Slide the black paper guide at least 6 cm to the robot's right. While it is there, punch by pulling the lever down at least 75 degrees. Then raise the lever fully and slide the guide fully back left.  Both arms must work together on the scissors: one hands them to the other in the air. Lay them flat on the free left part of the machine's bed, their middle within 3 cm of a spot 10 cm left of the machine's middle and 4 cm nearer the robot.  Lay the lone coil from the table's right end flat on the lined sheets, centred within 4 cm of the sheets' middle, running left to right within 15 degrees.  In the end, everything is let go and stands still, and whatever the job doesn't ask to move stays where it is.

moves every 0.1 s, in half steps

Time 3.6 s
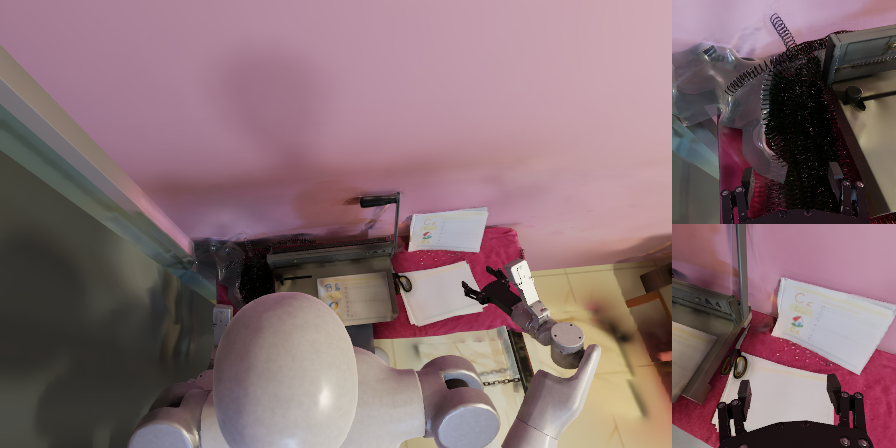C567 R583748321459556572587500550071e571722204 L426783309504558582600502494070e421715182

L505502509500498498500e499508506
L522506532497494494500e493530523
L545510557495492489500e484556548
L569508574493494489500e476574571
L584506577489500493500e472578588
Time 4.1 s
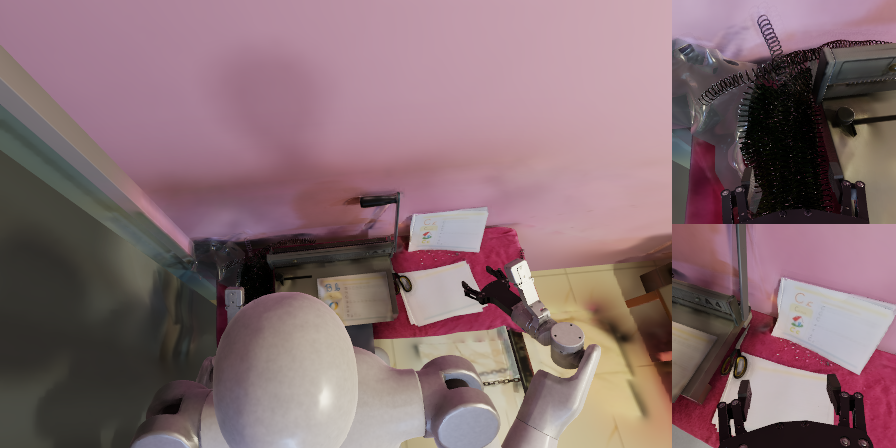C567 R583748321459556572587500550071e571722204 L435786319503563578600495500070e418725192

L591500570488508499500e473572598
L581496557489512507500e475560596
L564492543493512509500e477542581
L537492526497510506500e484524552
L513498510498506504500e495510523
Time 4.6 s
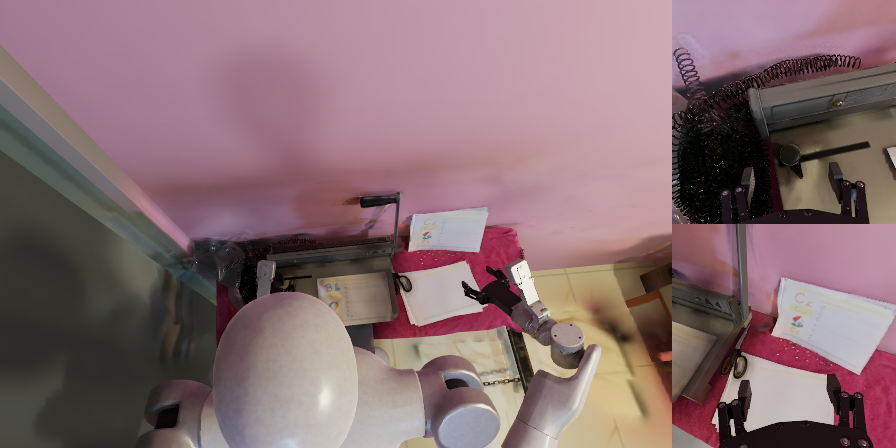C567 R583748321459556572587500550071e571722204 L450785330505569572600499493070e413737210

hold
hold
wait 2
R500504504500500498500e500500502
R498514514501498492500e503504506
R495526529502496482500e508508513
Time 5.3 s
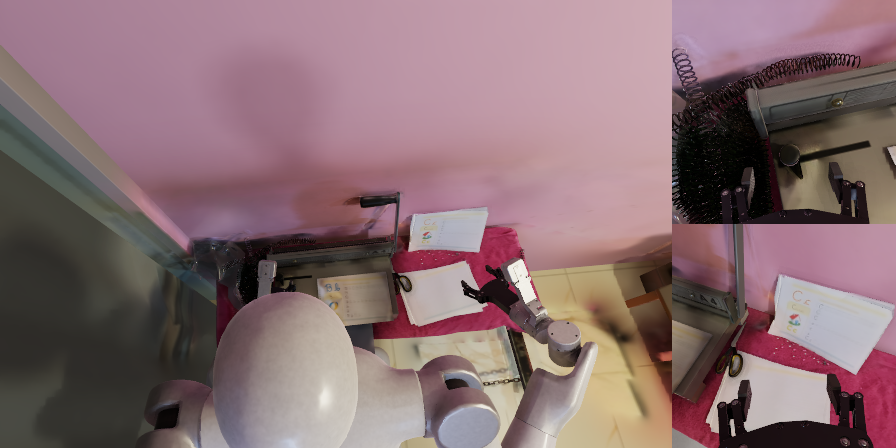C567 R583750323462558572586495550071e571722205 L450785330505569572600500493070e413737211

R491534543505494473500e510510519
R483534558508490467500e513512525
R474530568511486460500e516514530
R465520579519482455500e516516534
R452508586525478455500e519516538
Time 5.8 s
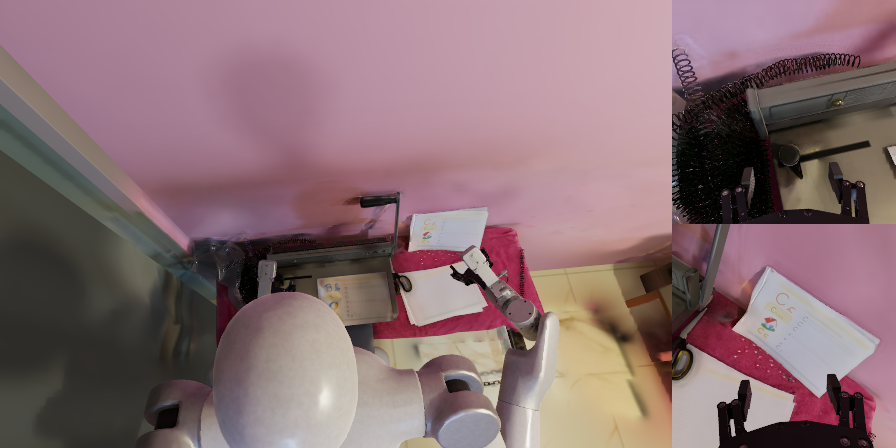C567 R579759339477562575573460556071e575726212 L450785330505569572600500493070e413737211

R436494588529474454500e519514540
R420476586533470454500e519514542
R403462582539468455500e519512542
R388450572541466459500e519510540
R374446555542462463500e517508538
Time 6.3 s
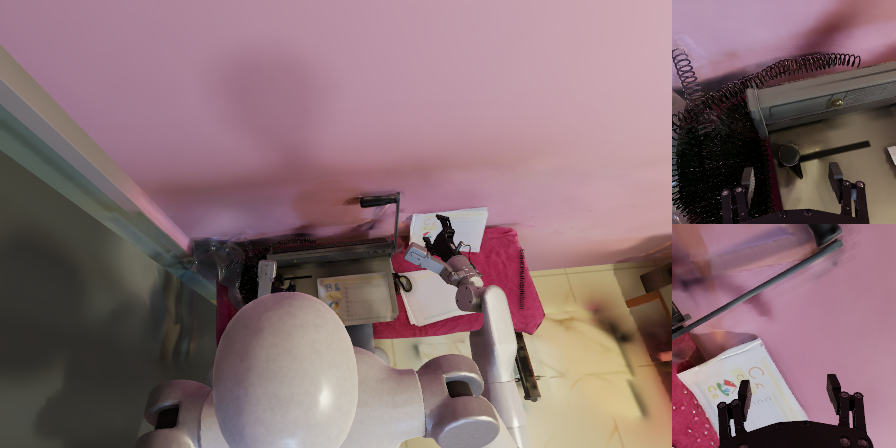C567 R557752359478544587531419549071e579729221 L450785330505569572600500493070e413737211

R370442540540462467500e516506536
R374446521537464473500e516504532
R384448508534468480500e513502529
R403460499528472485500e511502523
R425470495521478489500e508502517
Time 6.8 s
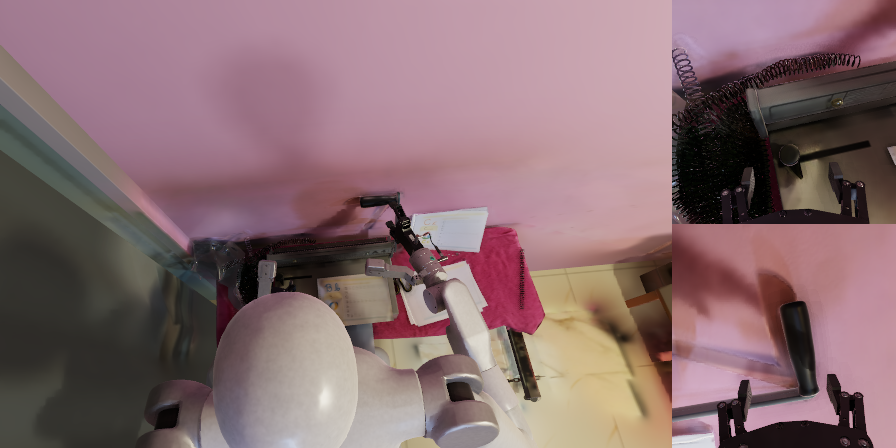C567 R528740363460523589501403526071e582729228 L450785330505569572600500493070e413737211

R455484495511488495500e505500511
R482492498504494498500e503500506
R494496499
hold
hold
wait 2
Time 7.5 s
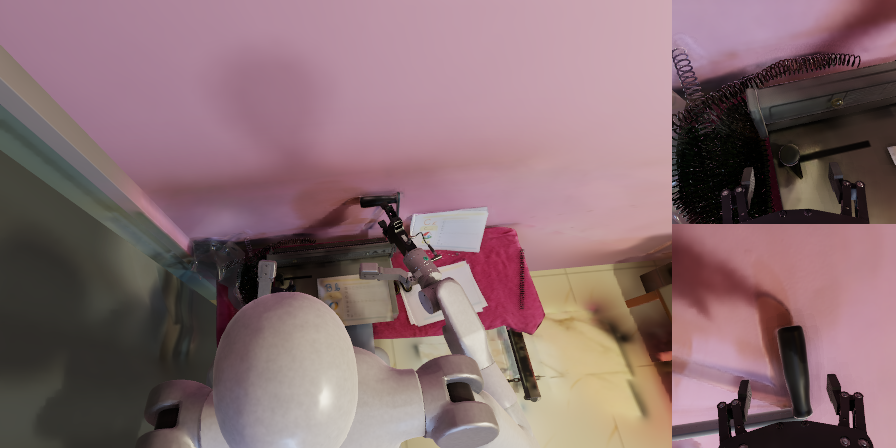C567 R524738363456521587499403523071e583730230 L450785330505569572600500493070e413737211

R497498510506502497476 L501504506500498500471
R494498519510506497476 L501508510500498500471
R492502521508506499484 L501508512500500500481
R492502519508504499500 L499506510
R494502519508504499500 L501506510
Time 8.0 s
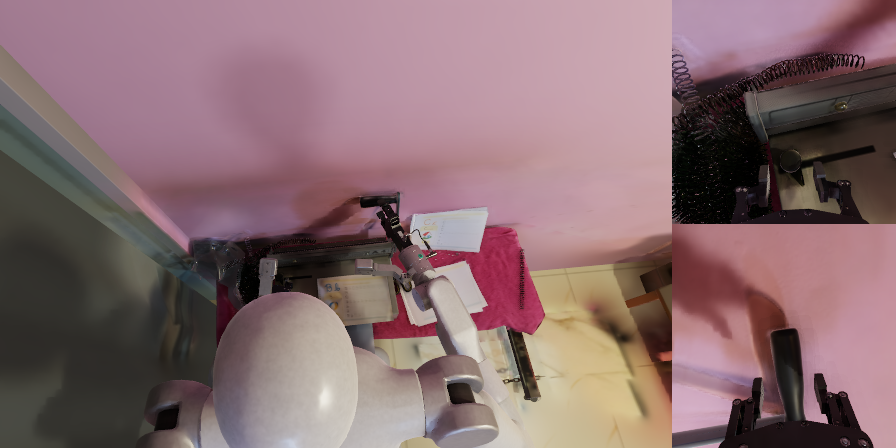C567 R523738367460515590496401515048e580732232 L450787332505570571600500493042e414738213

R494504515506504499500 L501506508
R493502511 L501504506
R493502511504502500500 L501504506
R495502513506504499500 L501504508
R495504511504504500500 L501504508
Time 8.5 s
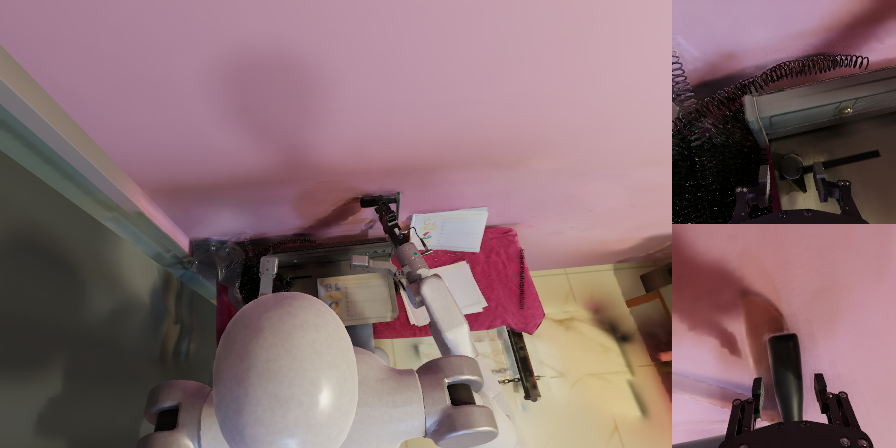C567 R522738370463512592496401511048e578734234 L450789333505570571600501493042e414739214

R495502509504502500500 L501504506
R497502508 L502504504500498498500
R497504508504502500500 L502502504
R495502509 L501502506
R495504509502502500500 L499502506
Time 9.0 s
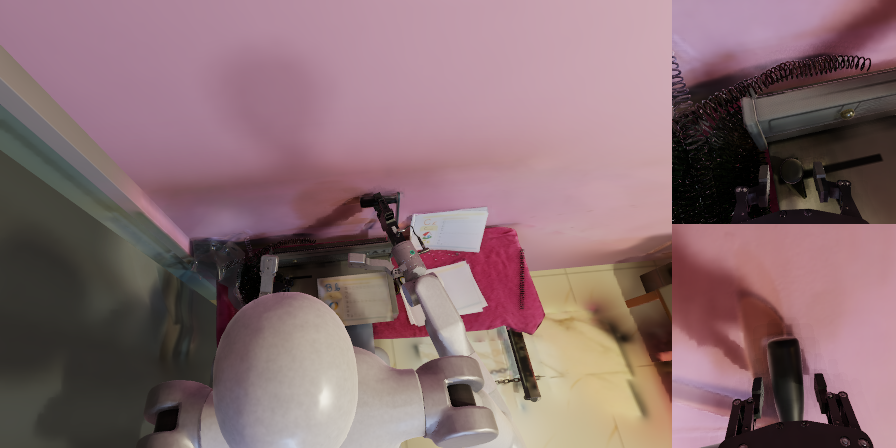C567 R521738372464509593495400507048e576735236 L451790334505570571600500493042e415739215

R497502508504504500500 L500502504
R497502508 L500504504
R495502509504502500500 L501504506
R495502509 L501502506
R495504507502502500500 L501502506
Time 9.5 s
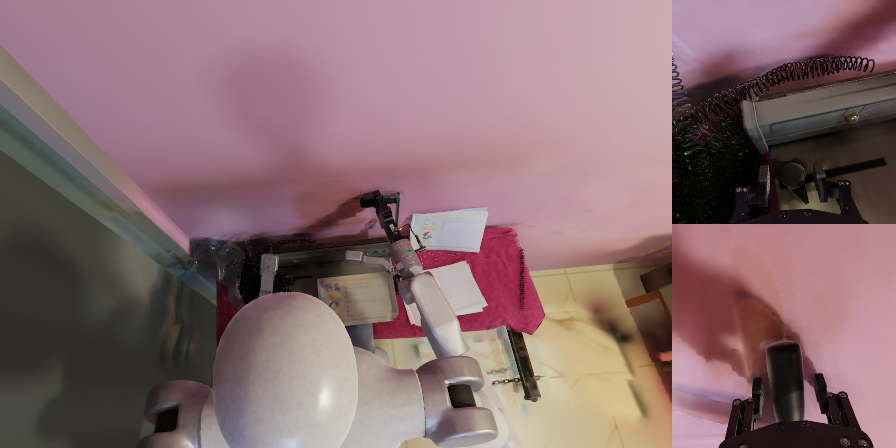C567 R521738374466506594494400504048e575737237 L450791336505570571600500493042e415740216

R497502506504502500500 L500502504
R497502504502500500468 L502500502502498500470
R498504502500500500468 L502500502502498500470
R500504500500500500478 L502502500500500500481
R500500500500500500489 L498502498500500500491
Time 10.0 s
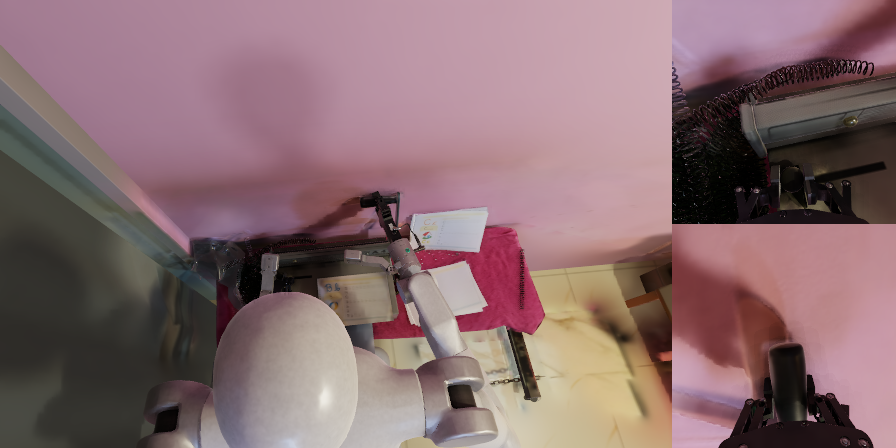C567 R520738375467505594493400503028e574737238 L451791336504569572600500494021e416740217

R498498500500500500488 L498502498500500500491
R498500500500500500488 L498502498498500500491
hold
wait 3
L528502501
L551500504
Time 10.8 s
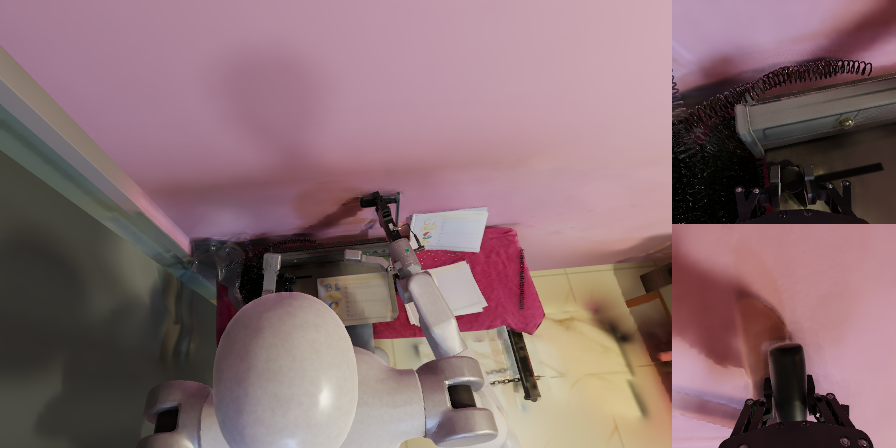C567 R520739375467505594493400503028e574737238 L453791336504569572600501494021e417741217

L561502503
L536502502
L530502500
L532500502
L532502502
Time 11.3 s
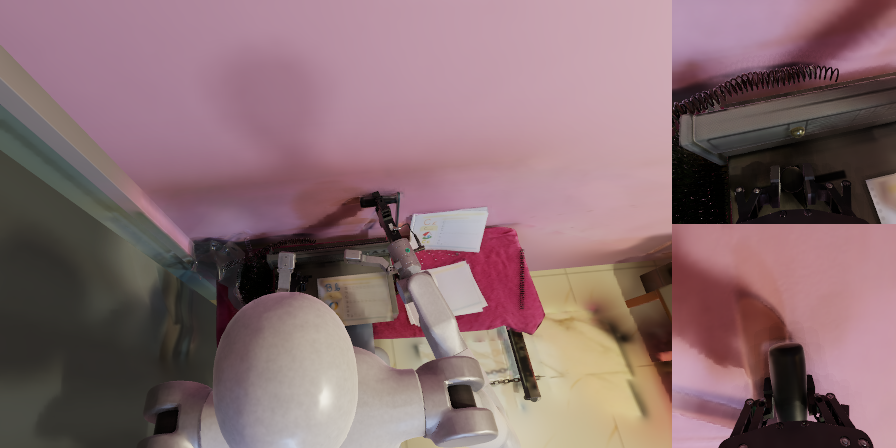C567 R520739375467505594493400503028e574737238 L462791337504570572600500494021e423742219

L526502501
L522502501
L520502500
L520502500e495502511
L518502500e491502513
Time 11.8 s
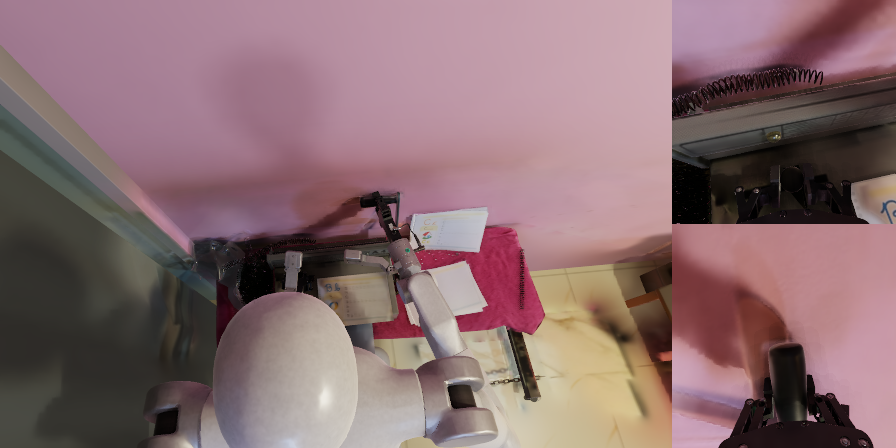C567 R520739375467505594493400503028e574737238 L466791337504570572600500495021e425743221

L518500502
L514500500
L510502499
L506502499
L506502499
L506502499
L506502499
L506502499
L506502499
L506502499
R499490492 L506502499
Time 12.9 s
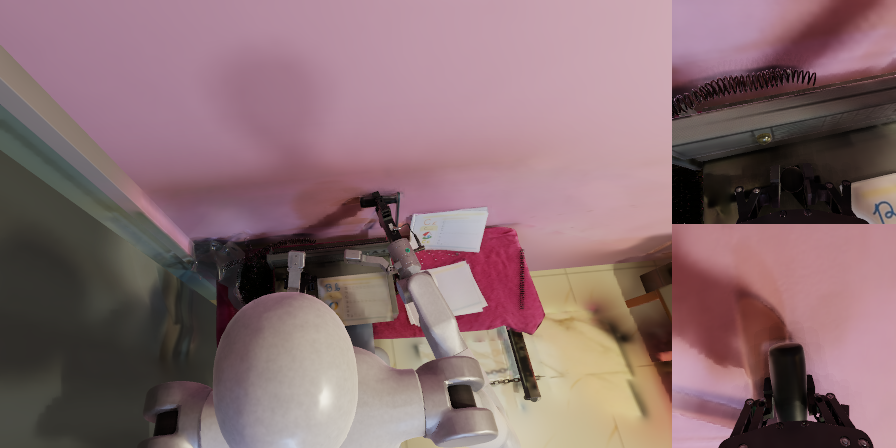C567 R520738375467506594493400503028e574737237 L468791338504570572600500494021e425743222

R500480486 L506502499
R501480476 L504502500
R501480472 L504502500
R500482470 L504502500
R502482470 L504502500
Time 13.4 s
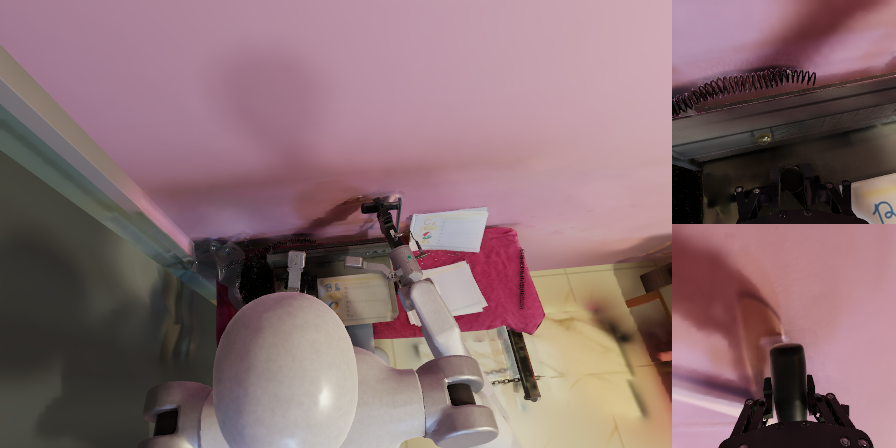C567 R521737369467507594493400505028e576735233 L468791338504570572600500494021e425743222

R501482472 L504502500
R501484472504500503490 L504502500
R502484470 L504502500
R502486470 L504500500
R502486470 L504502500
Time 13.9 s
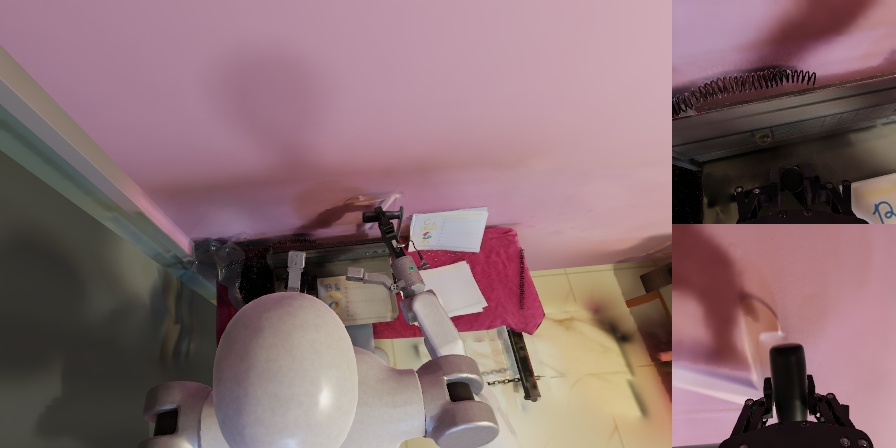C567 R521736362467506594494400504029e577732226 L468791338504570572600500494021e425743222

R501486472 L504502500
R500488470 L504502500
R502488470506500501490 L504502500
R502490468506498501490 L504500500
R502490470 L504502500
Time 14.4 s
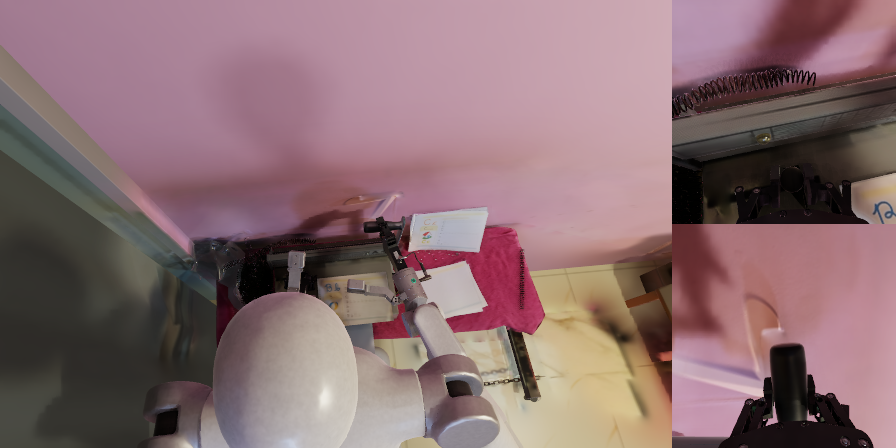C567 R522736355467504594494400502029e578728219 L468791338504570572600500494021e425743222

R501490472504500502490 L504502500
R501492472506500501490 L504500500
R502494470506500501490 L504500500
R502494470 L504502500
R502496470504500502490 L504502500
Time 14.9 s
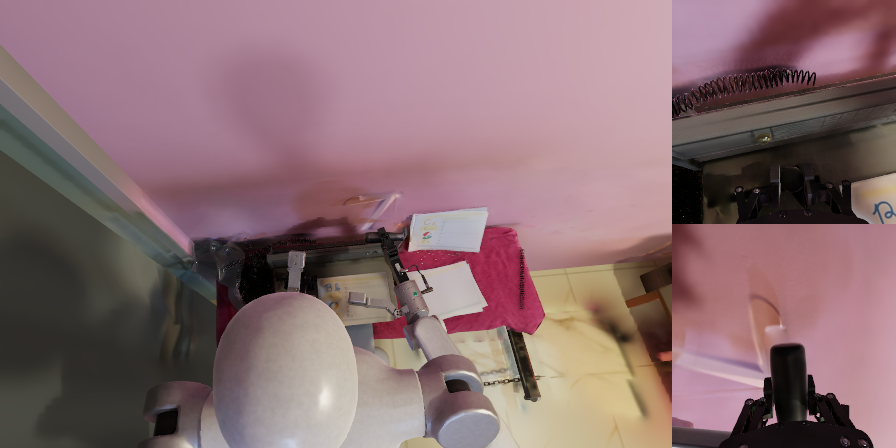C567 R523737347467502594494400500029e579724213 L468791338504570572600500494021e425743222

R501494472506500503490 L504502500
R501498472506500503490 L504502500
R501500472 L504502500
R503502471 L504502500
R503504471504500502490 L504502500
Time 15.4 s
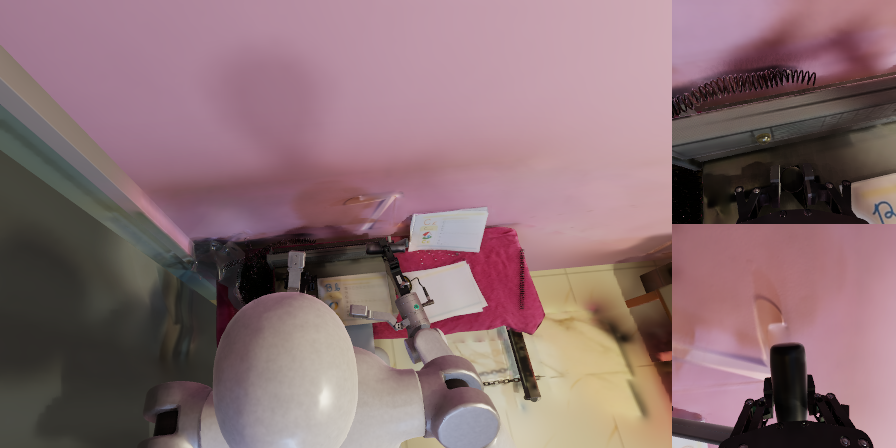C567 R523739341467499594495400497028e579720208 L468791338504570572600500494021e425743222

R501506472 L504500500
R501508474504500502490 L504500500
R501510474 L504502500
R501512474502498502490 L504502500
R503514471502498502490 L504502500
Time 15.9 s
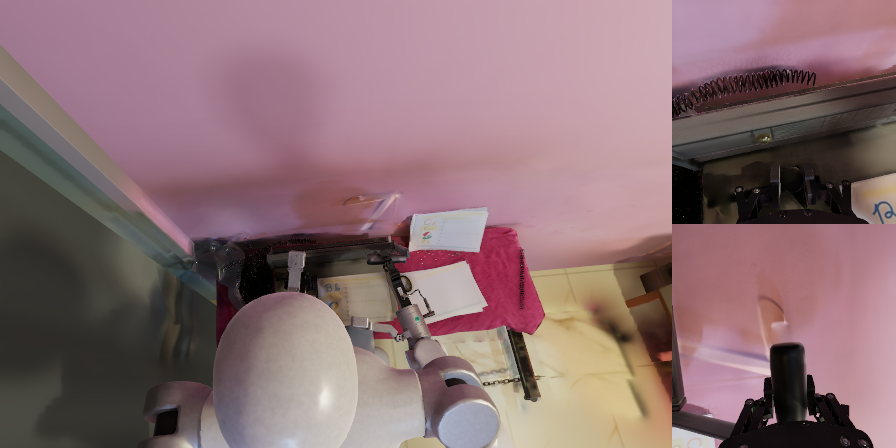C567 R524742335466496594496400494028e579716204 L468791338504570572600500494021e425743222

R503514471 L504502500
R501512478502500500490 L504502500
R501514478 L504502500
R501516476502500502490 L504502500
R501518472 L504502500
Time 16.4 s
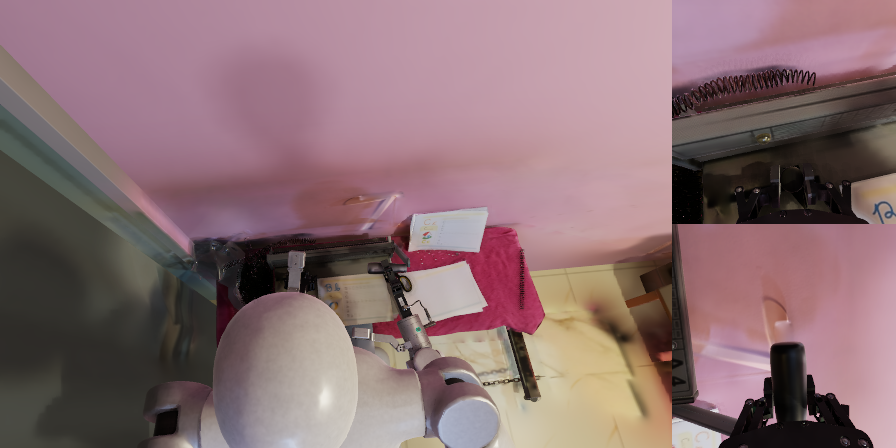C567 R524745329466493594496400491028e578714202 L468791338504570572600500494021e425743222

R501520472 L504500500
R501520472502500502490 L504502500
R502514480 L504502500
R502516482 L504502500
R501520478 L504502500
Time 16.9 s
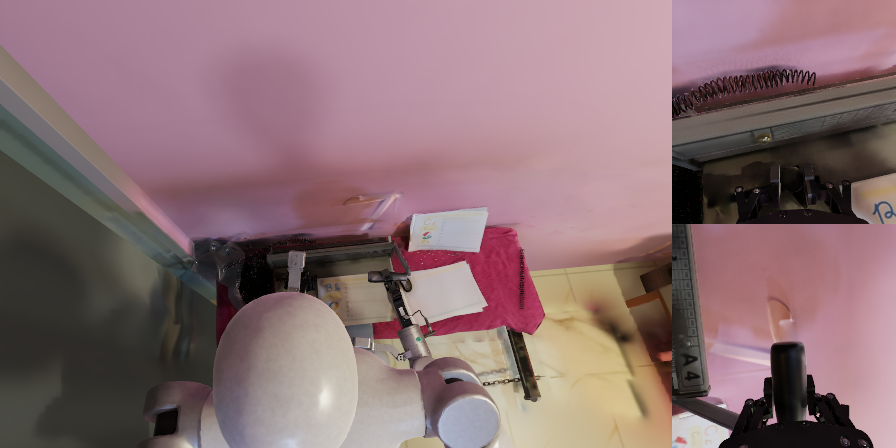C567 R525748324466491594497401489028e577713200 L468791338504570572600500494021e425743222

R501522474502500500490 L504500500
R501524474 L504500500
R501524474 L504502500
R500518482500500502490 L504502500
R500520482 L504502500
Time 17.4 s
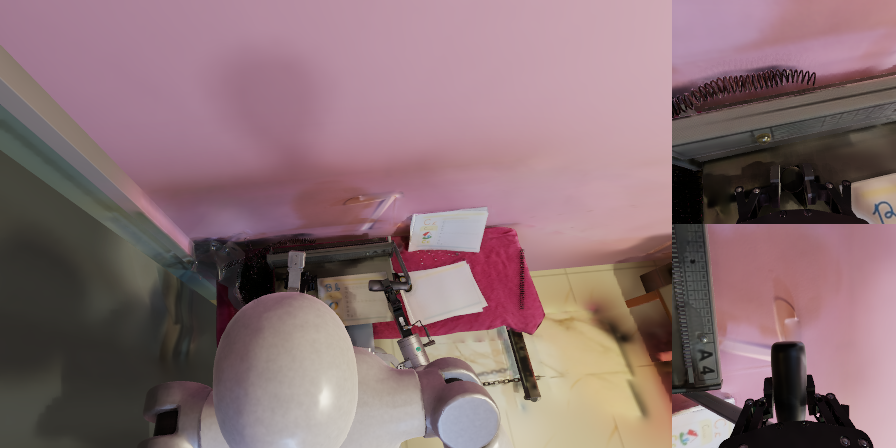C567 R525753319466489594497401487028e576712199 L468791338504570572600500494021e425743222

R500522480 L504502500
R501526478502500500490 L504502500
R501528478 L504502500
R501528478 L504502500
R500520484500500502490 L504502500
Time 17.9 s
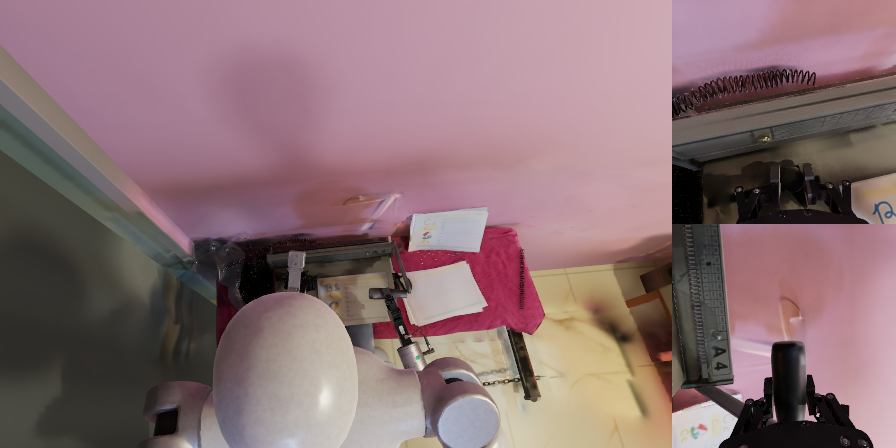C567 R525758315467487593497401485028e574714199 L468791338504570572600500494021e425743222

R500522486 L504502500
R500526484 L504502500
R500530480500500500490 L504502500
R500530480 L504502500
R500530482500498500490 L504502500
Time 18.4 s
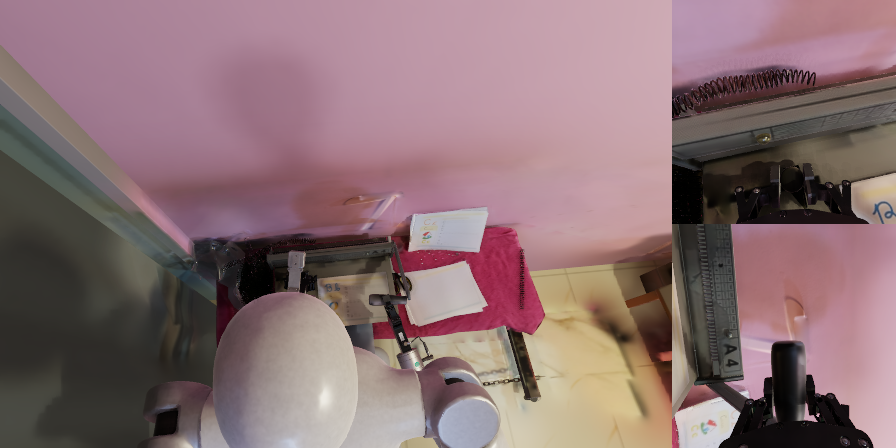C567 R526763312467485593498401483028e573715199 L468791338504570572600500494021e425743222

R500532482 L504500500
R501516488 L504502500
R499500494 L504502500
R498482500 L504502500
R499466508498500500490 L504502500
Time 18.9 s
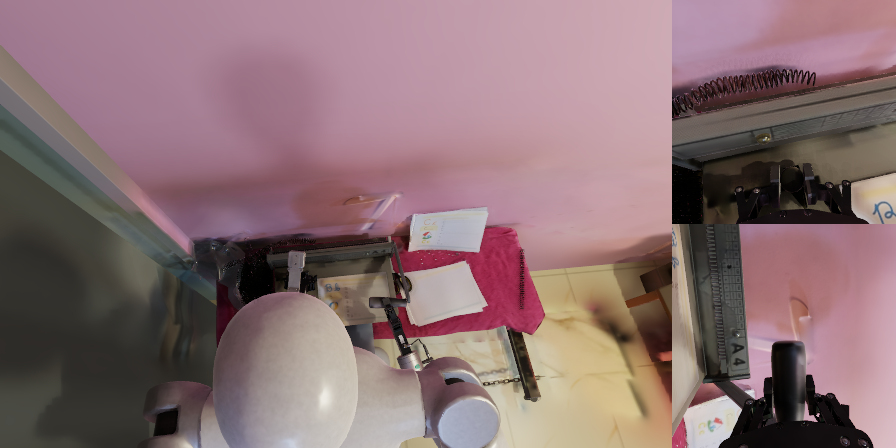C567 R526764311466487593497401485028e573715199 L468791338504570572600500494021e425743222

R498448518498500500490 L504502500
R497436525498500500490 L504502500
R496428535 L504502500
R497428539502500500490 L504502500
R495430545500500500490 L504502500
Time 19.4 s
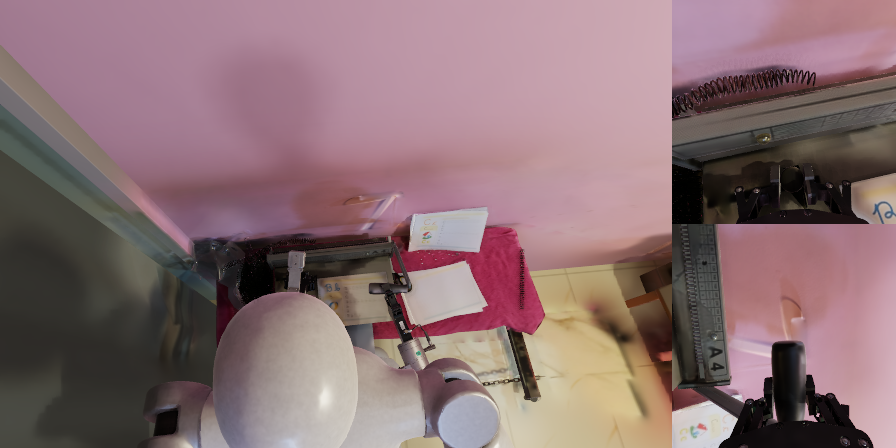C567 R525753318467493594496400492028e577711198 L468791338504570572600500494021e425743222

R496432549500500500490 L504502500
R494432555500498500490 L504502500
R495432561502498500490 L504502500
R496444551504500500490 L504502500
R496456537 L504502500
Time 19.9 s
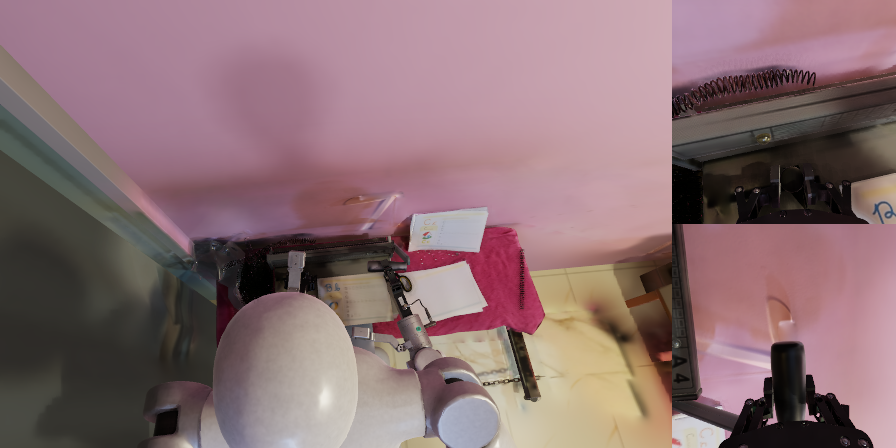C567 R524743330467498594495400496028e579713201 L468791338504570572600500494021e425743222

R498462530504500502490 L504502500
R498462530 L504502500
R498464530504500502490 L504502500
R499468522 L504502500
R497470523504500502490 L504502500
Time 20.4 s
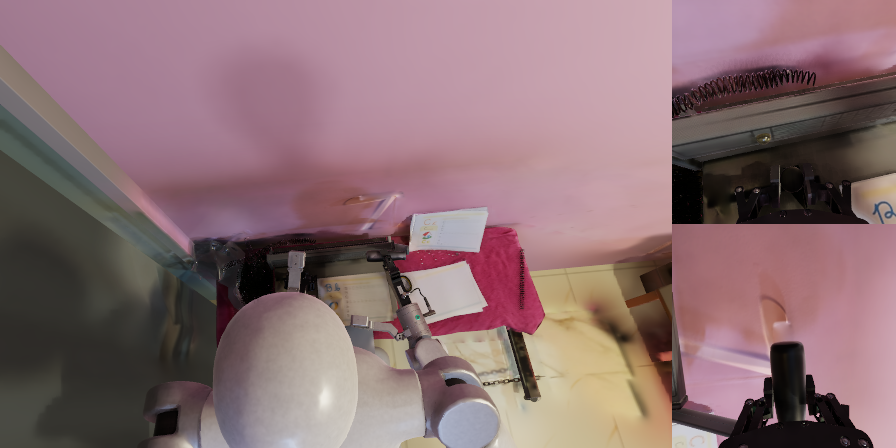C567 R524741336467500594495400498028e579716205 L468791338504570572600500494021e425743222

R497468529 L504502500
R498466530504498500490 L504502500
R498468530502498500490 L504502500
R496468533 L504502500
R497470523 L504502500
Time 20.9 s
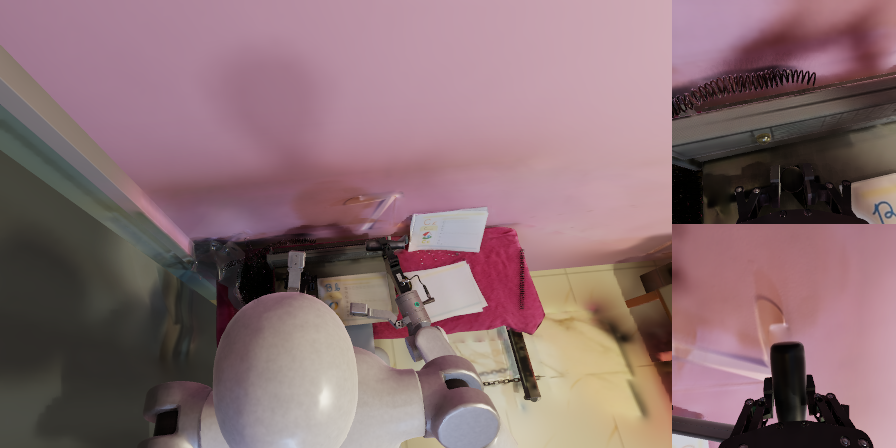C567 R523738342467502594495400501028e580720209 L468791338504570572600500494021e425743222

R498472520 L504502500
R497472527504500502490 L504502500
R496470533 L504502500
R496470533504500500490 L504502500
R496472533502500500490 L504502500
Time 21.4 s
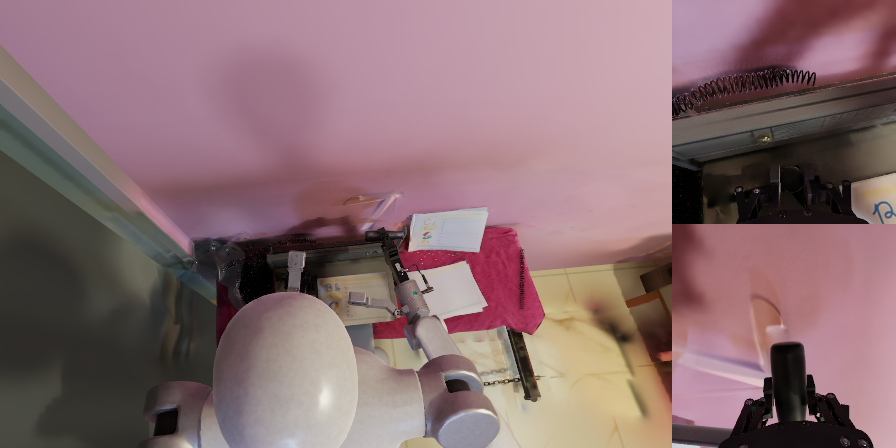C567 R523737349467504594494400503029e579724214 L468791338504570572600500494021e425743222

R496474521e491516513 L504502500
R496474521e490516515 L504502500
R497476529 L504502500
R496474533504500502490 L504502500
R496476533 L504502500
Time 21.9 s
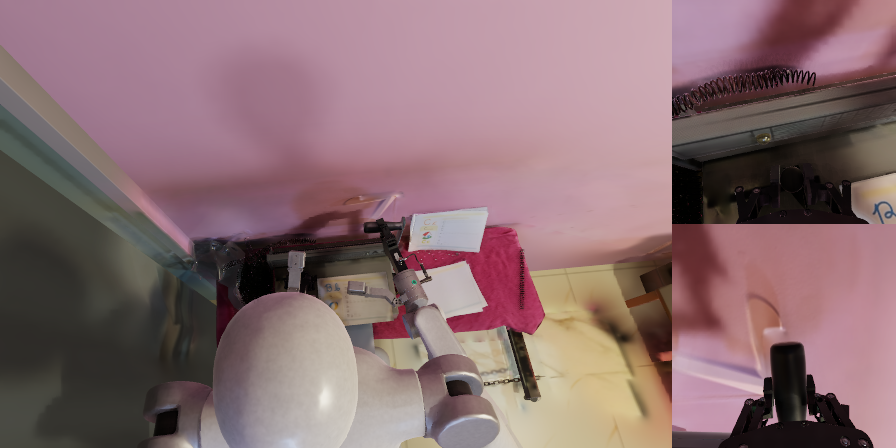C567 R522736355467506594493400504029e578728219 L468791338504570572600500494021e425743222

R496476533504500502490 L504502500
R497476523 L504502500
R496478521 L504502500
R497480527 L504502500
R496480533504500502490 L504502500
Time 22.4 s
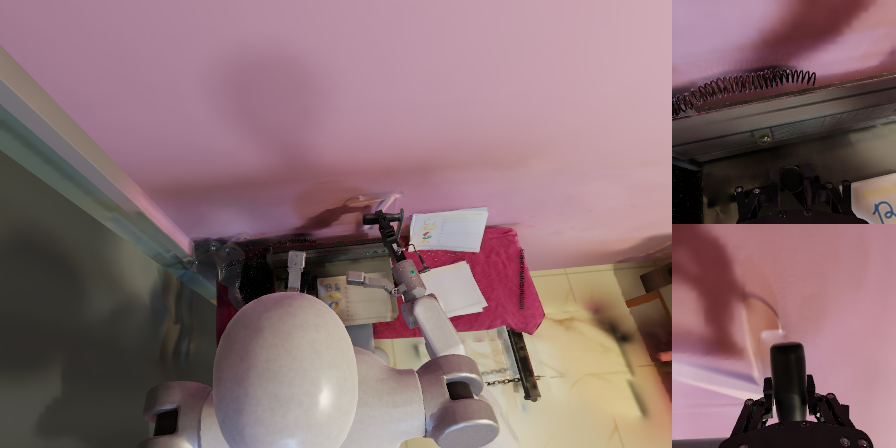C567 R522736361467507594493400505029e577731225 L468791338504570572600500494021e425743222

R496480533 L504502500
R495482529 L504502500
R496480521 L504502500
R498482518 L504502500
R496484521 L504502500
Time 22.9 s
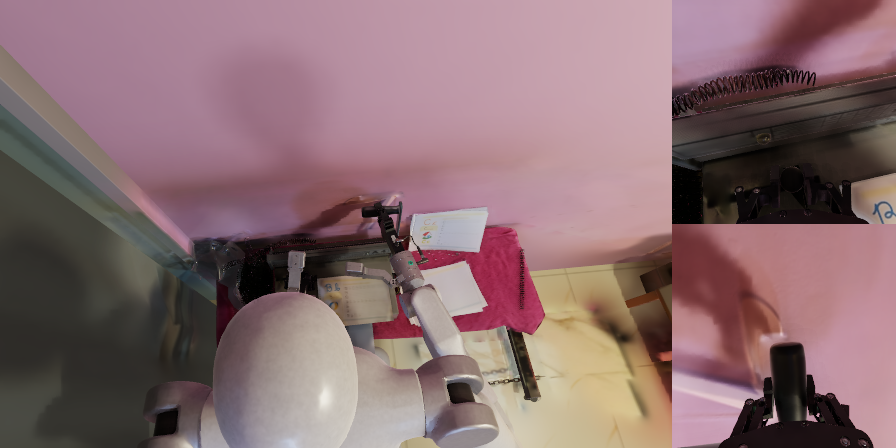C567 R521737366467507594493400505028e576734230 L468791338504570572600500494021e425743222

R496486521 L504502500
R496488519 L504502500
R498488516 L504502500
R498488514 L504502500
R498488514 L504502500
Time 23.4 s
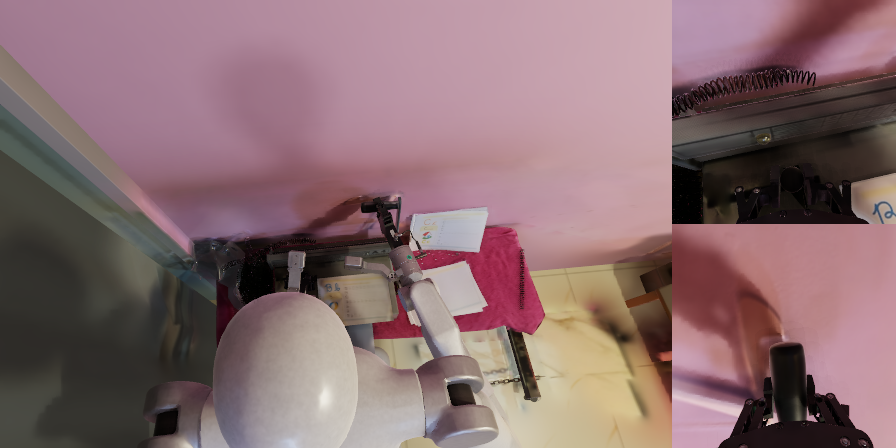C567 R521737370467507594493400505028e575736233 L468791338504570572600500494021e425743222

R497488512 L504502500
R497490510 L504502500
R497490510 L504502500
R499490508 L504502500
R499492508 L504502500
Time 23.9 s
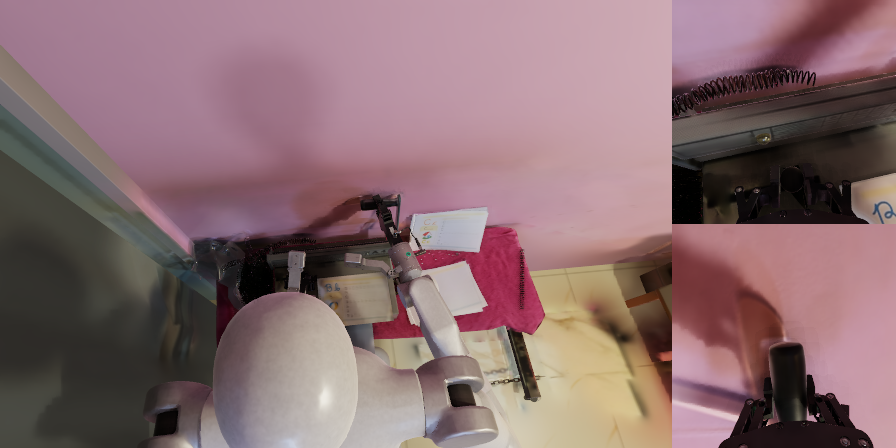C567 R521738372467506594493400504028e574736235 L468791338504570572600500494021e425743222

R499494508 L504502500
R499494508 L504502500
R499496508 L504502500
R499498508 L504502500
R499498508 L504502500
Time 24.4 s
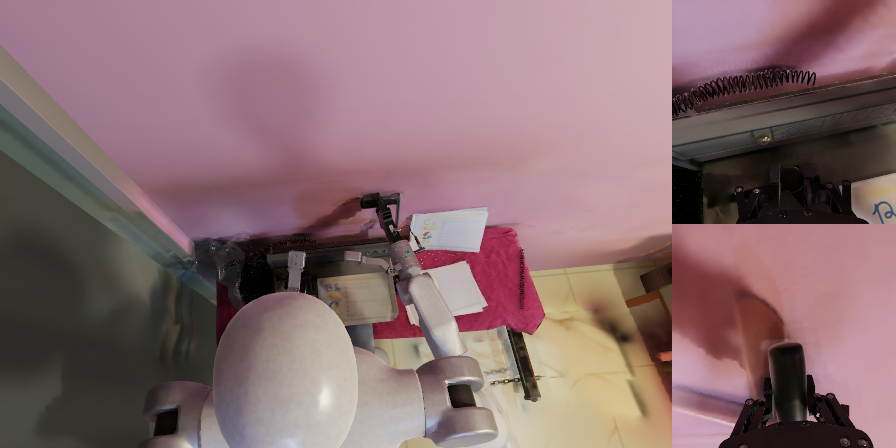C567 R521738374467505594493400503028e574737237 L468791338504570572600500494021e425743222

R499500508 L504502500
R499500508 L504502500
R498498504500500500518 L504502500
R498498502500500500518 L504502500
R500500500500500500514 L504502500
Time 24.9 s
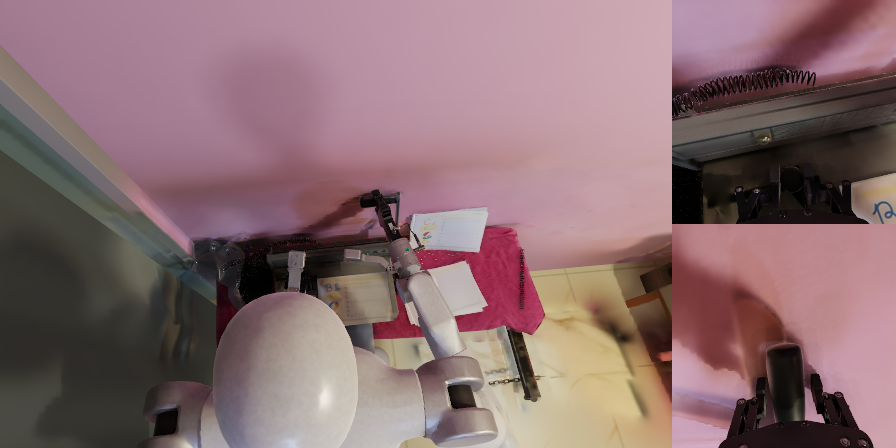C567 R520738375467505594494400503043e573737238 L468791338504570572600500494021e425743222

R500502500 L504502500
L504502500
L504502500
L504502500
L504502500
L504502500
L504502500
L504502500
L504502500
L504502500
L504502500
L504502500
R503500492496498500500 L492502497
R504500483492494503500 L479502496
R508496481490494503500 L471500497
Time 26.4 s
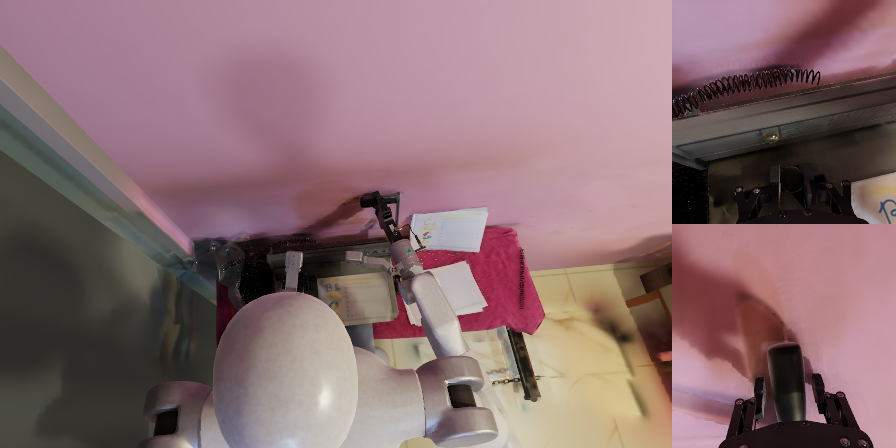C567 R521738373465508593495400507044e575736237 L466791337505570572600500494021e423743222

R510498481490496501500 L470500498
R508496479492494503500 L469500496
R508496481492494503500 L470500498
R510498481492496501500 L470500498
R508496479492496501500 L469500496
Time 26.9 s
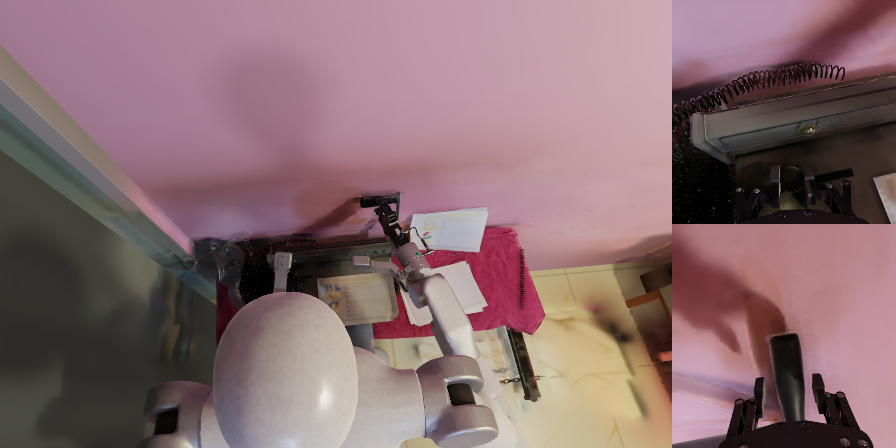C567 R522738368460515591497401515044e579733233 L459791337505570572600500494021e418742220

R508498479492494501500 L467500496
R508496481492494503500 L469500496
R508498481490494503500 L470500498
R508496481492494501500 L471500497
R505496489496498500471 L477500497
